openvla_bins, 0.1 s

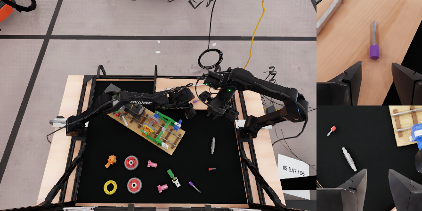R 247 49 880, -23 71 67, -74 -57 35, 24. L 180 -19 1066, 66 -3 75, 45 82 -36, 32. Camera 1043, -1 -41 -91

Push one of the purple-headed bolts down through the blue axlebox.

128 128 128 128 128 128 73 132 127 132 128 129 127 99
